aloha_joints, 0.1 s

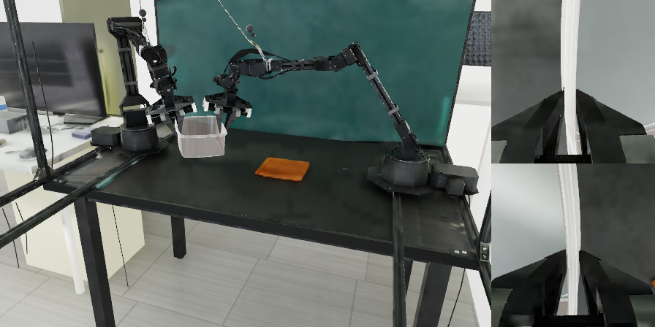R joints 4 35 -30 -3 70 62, -24 115 133, 4 27 -96, 53 -82 -21, 4. L joints -38 -13 37 16 75 -167, -107 237 134, 28 -6 -96, 53 -82 21, 5. Camera -1180 -363 522, 87 30 -38, 33 -95 0
[-0.664, -0.222, 0.641, 0.276, 1.302, -2.916, 0.08, 0.069, 0.610, -0.527, -0.060, 1.220, 1.088, 0.06]

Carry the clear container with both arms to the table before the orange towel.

[-0.670, -0.254, 0.599, 0.279, 1.355, -2.910, 0.00, 0.067, 0.589, -0.560, -0.046, 1.261, 1.084, 0.00]
